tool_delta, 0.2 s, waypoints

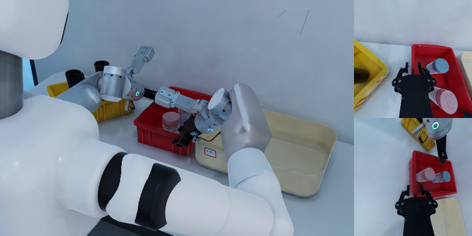R 8 757 1045, -45 70 56, 40 -41 82, 35. L -59 755 1243, 43 58 69, 89 -14 -43, 32. Camera 831, 0 56 83, 100 0 0

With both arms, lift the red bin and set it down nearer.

R498499504500500500465 L498500502500501501468
